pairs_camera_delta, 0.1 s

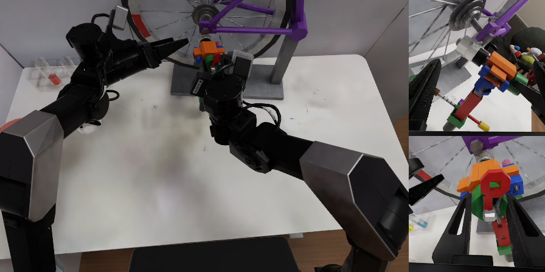R 16 -157 569, -15 -81 56, 91 11 40, 32. L -68 -212 575, 85 -47 25, 43 33 -84, 98. Camera 696, 0 -42 -91

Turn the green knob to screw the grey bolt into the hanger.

R: position x=+0 y=-1 z=+4 rotation rx=-2.3 ry=-10.6 rz=+7.4 grip=-31 | L: position x=+0 y=+0 z=+0 rotation rx=-0.1 ry=+0.1 rz=+0.0 grip=+1
